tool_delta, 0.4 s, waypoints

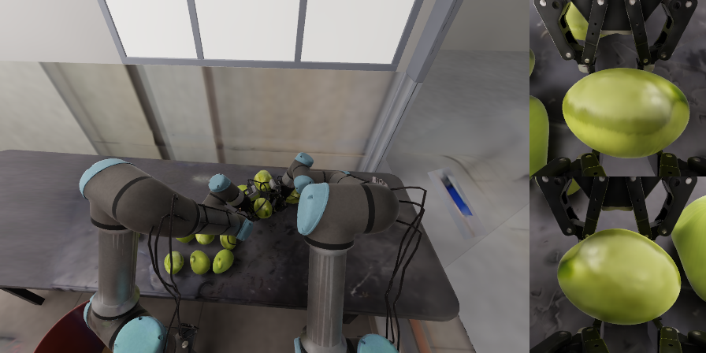R 38 928 699, -44 88 -16, -34 0 94, 50. L -35 930 662, 44 88 16, 33 0 -94, 50. Camera 949, 1 71 70, 100 -1 0

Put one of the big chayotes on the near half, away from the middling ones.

R514500479500500500501 L514500478500500500499
